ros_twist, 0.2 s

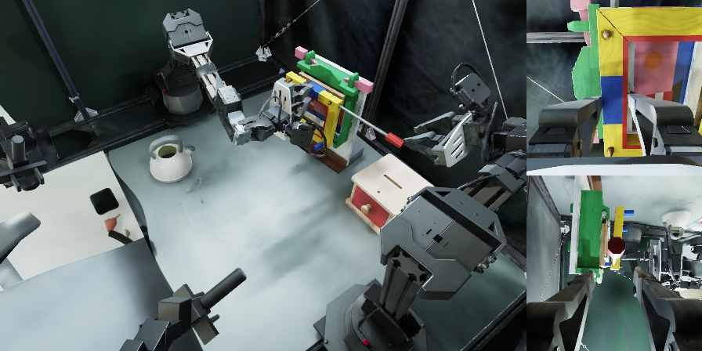R 233 -257 305, -14 86 -49, -98 -19 -4, 36. L 170 5 277, 99 15 -4, -4 1 -100, 25. Camera -311 -529 794, 35 55 -76, 84 -55 -1

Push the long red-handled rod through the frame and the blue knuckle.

right_twist: {linear: {x: -0.004, y: 0.000, z: -0.028}, angular: {x: 0.00, y: 0.00, z: 0.00}}
right_gripper: {position: 0.037}
left_twist: {linear: {x: 0.000, y: 0.000, z: 0.000}, angular: {x: 0.00, y: 0.00, z: 0.00}}
left_gripper: {position: 0.000}
